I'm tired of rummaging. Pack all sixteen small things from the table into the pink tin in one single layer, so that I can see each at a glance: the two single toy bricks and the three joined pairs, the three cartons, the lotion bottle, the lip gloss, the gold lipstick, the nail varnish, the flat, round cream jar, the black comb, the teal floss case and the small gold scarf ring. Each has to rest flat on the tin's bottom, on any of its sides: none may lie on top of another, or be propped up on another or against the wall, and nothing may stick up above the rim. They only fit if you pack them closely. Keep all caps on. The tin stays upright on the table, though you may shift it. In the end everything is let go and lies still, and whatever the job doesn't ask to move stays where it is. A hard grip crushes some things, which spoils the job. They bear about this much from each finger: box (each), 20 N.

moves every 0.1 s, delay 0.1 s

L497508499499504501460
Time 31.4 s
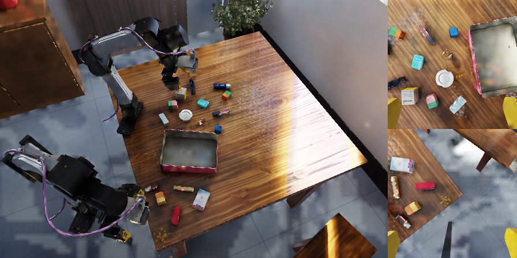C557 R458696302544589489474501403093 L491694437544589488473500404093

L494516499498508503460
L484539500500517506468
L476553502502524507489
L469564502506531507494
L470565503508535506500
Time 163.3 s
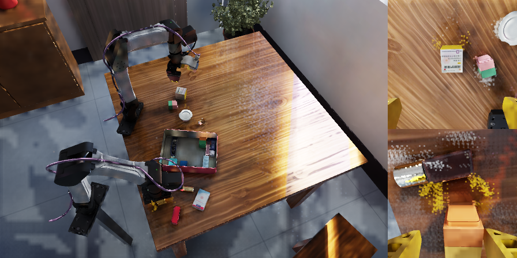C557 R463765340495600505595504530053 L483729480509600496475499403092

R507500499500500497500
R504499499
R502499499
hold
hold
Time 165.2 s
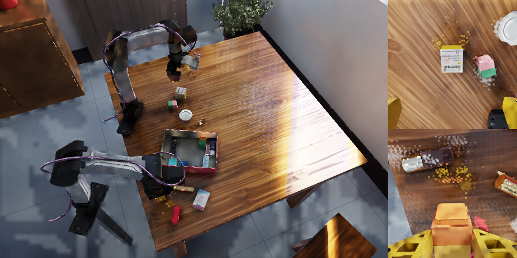C557 R467751340498600505596500530031 L483729480509600497475499403092

R529479550504515504500
R536492560505519507500
R538496564506523508500
R537494563506524507500
R537491562506525506500
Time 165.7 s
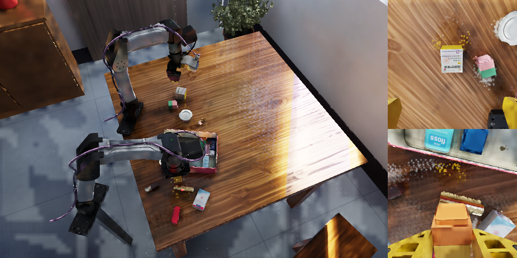C557 R485744358501600507599498514031 L483729480509600497475499403092

R528496552506520505500
R520503543506517505500
R507512529504511506500
R504518523503507505500
R499514517503504505500
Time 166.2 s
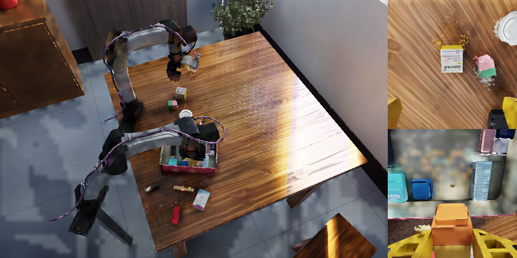C557 R499745373504599511600497494031 L483729480509600497475499403092

R498508515503502503500
R499501513504501502500
R499498513504500501500
R499498513504500501500
R498500513504500501500
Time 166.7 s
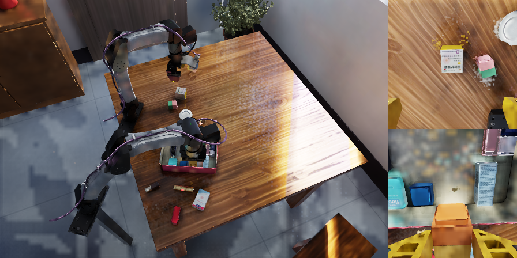C557 R500747374502599510600499491031 L483729480509600497475499403092

R497501511503499502500
R497502508
R499501504
R498500500
R498499499
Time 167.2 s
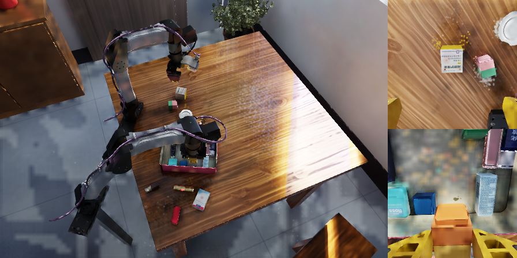C557 R499748378501599513600500492031 L483729480509600497475499403092

R498499499
R499499499
hold
hold
hold
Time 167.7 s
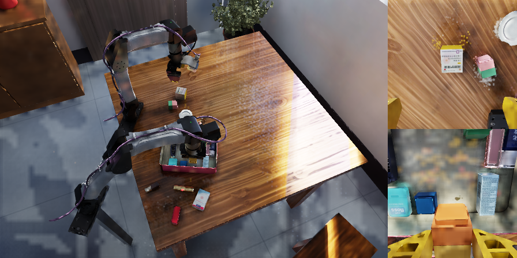C557 R499747378500599513600501492031 L483729480509600497475499403092

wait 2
R503507500499500498500
R505514500499500497500
R505523500498500497500
R505530500498500496500
R507528499498500495500
R508526498497500495500
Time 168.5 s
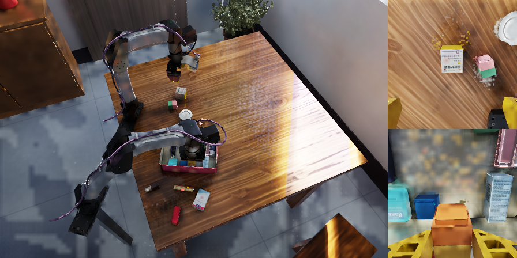C557 R497754377497599512600504492031 L483729480509600497475499403092

R511522497497500494500
R510524496497500494500
R506523495497500496500
R504521494496500497500
R506514495497500497500
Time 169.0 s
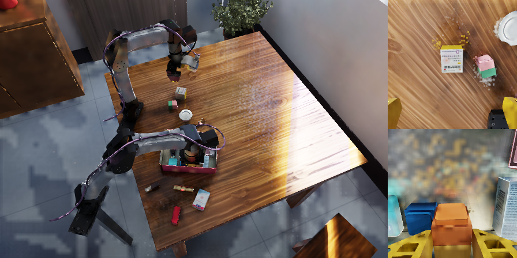C557 R497761377498599512600503492031 L483729480509600497475499403092

R506511496497500497500
R504507497497500496500
R502504497497500495500
R496503498496500495500
R491499499495500494500
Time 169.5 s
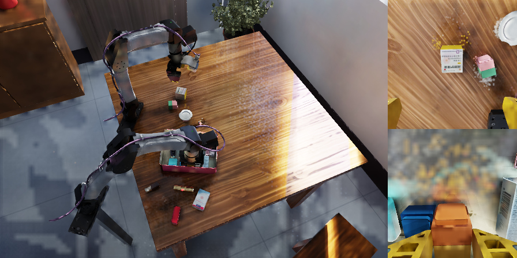C557 R496764377497599511600504492031 L483729480509600497475499403092

R487495500495500494500
R483495499495501495500
R487495498496501495500
R490496497497501495500
R492496496497501495500
